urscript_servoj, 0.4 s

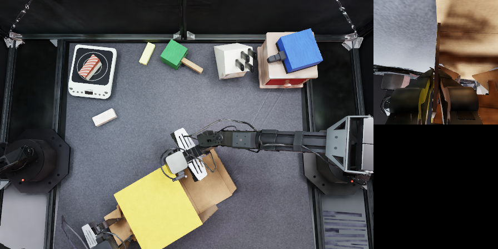R joints -8 17 22 79 24 -107, -11 55 67, -30 68 -66, -88 -47 -8, 3. L joints -60 14 33 54 59 -127, -203 181 39, 37 -59 -72, 85 52 1, 54. Camera -3 -1 857, 14 0 -99, 0 -100 0
servoj([-0.1470, 0.2977, 0.3759, 1.3738, 0.4111, -1.8628]) # right
rq_move(242) # right
servoj([-1.0543, 0.2509, 0.5845, 0.9490, 1.0318, -2.2205]) # left
rq_move(2) # left

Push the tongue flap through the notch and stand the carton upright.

servoj([-0.1454, 0.2990, 0.3810, 1.3646, 0.4158, -1.8598]) # right
rq_move(255) # right
servoj([-1.2684, 0.2453, 0.5869, 0.9086, 1.2080, -2.3382]) # left
rq_move(255) # left
